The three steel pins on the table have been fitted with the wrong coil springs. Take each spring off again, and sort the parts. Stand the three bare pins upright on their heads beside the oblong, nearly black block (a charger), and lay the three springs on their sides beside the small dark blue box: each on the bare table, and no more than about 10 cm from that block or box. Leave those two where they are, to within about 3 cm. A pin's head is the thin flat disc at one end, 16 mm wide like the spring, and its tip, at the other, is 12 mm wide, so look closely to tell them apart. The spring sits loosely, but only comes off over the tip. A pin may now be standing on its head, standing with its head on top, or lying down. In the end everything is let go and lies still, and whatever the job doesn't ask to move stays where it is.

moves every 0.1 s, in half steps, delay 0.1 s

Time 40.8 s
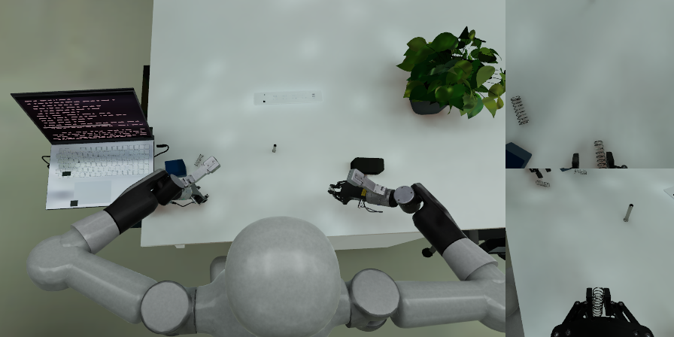C571 R568792334429564529537499593015e639709251 L453809333525594523566500425039e388710269

R424508491495474484490 L503528480499482498500
R425510488497474485490 L503532483499490498500
R425510488497474485490 L501534487
R426512487497474485490e480532561 L503530490e502520499
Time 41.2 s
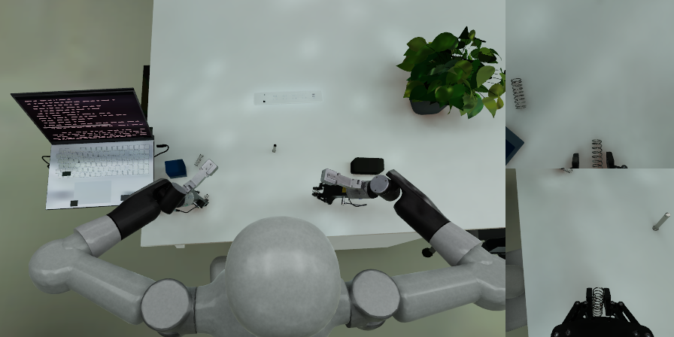C571 R552795331435575512518500598015e636713264 L453815331523594526574500433039e388714267

R425510488498474484490e474534563 L502524493e502518499
R424518481495474484490 L502514496500500500461
R424516484498474484490 L503504500502502499460
R426514490501474484490 L503500500502502499474
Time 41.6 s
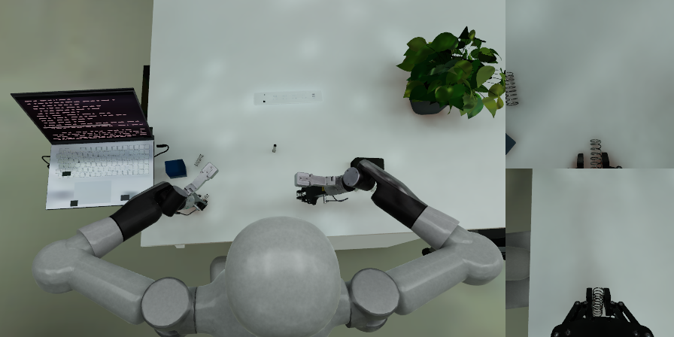C571 R540798329443582502502499600015e631717275 L452819330523594525574500433021e388716267

R428518486500474483490 L502500499500500500486
R429518488500474483490 L502500499500500500486
R429518488503474483490 L502500499499500498486
R429520488503474483490
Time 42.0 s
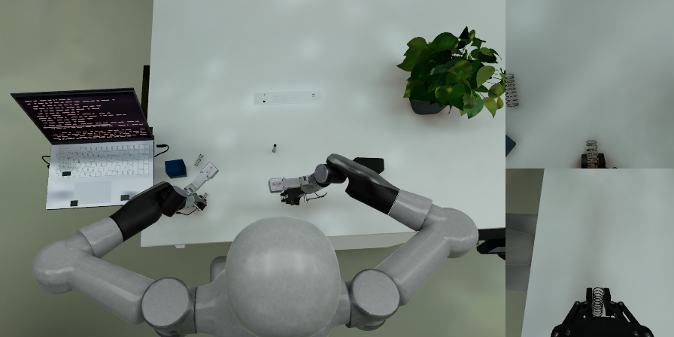C571 R526801328454589494485499599015e620720290 L453819330523594525574500433015e388716267

R428520486503474483490
R430522489504474482490e418516560 L500488503
R432524488504474482490e413516554 L501476502
R429526485504476485490 L501466502
